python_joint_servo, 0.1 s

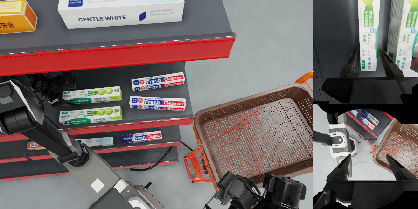R joints 29 99 -114 80 22 -52, 239 -144 139, 4 51 -86, 100 -8 -1, 105. L joints 64 97 -68 76 -29 114, 160 463 30, 37 -33 -87, -67 -74 0, 63. Camera 121 -5 749, 30 26 -92, 66 -75 0
right.servo_j([0.511, 1.729, -1.987, 1.402, 0.380, -0.912])
right.gripper.move(0.105)
left.servo_j([1.124, 1.689, -1.192, 1.320, -0.508, 1.983])
left.gripper.move(0.063)

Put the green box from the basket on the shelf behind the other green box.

right.gripper.move(0.106)
left.servo_j([1.129, 1.673, -1.290, 1.412, -0.509, 1.986])
left.gripper.move(0.065)
